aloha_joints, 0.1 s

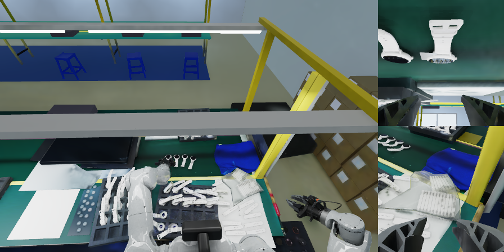R joints -146 -46 170 -101 33 26 78, 257 -511 273, 72 39 -57, 49 -87 3, 32. L joints -13 -82 78 -73 18 28 -10, 666 184 81, 85 -2 -53, 2 100 -1, 40. Camera -82 51 1178, 71 -3 -71, -3 -100 1
[-0.221, -1.428, 1.364, -1.281, 0.315, 0.481, -0.166, 0.51, -2.551, -0.798, 2.970, -1.759, 0.581, 0.446, 1.364, 0.40]

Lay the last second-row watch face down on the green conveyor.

[-0.237, -1.425, 1.361, -1.297, 0.308, 0.474, -0.182, 0.51, -2.551, -0.798, 2.970, -1.759, 0.581, 0.446, 1.364, 0.40]
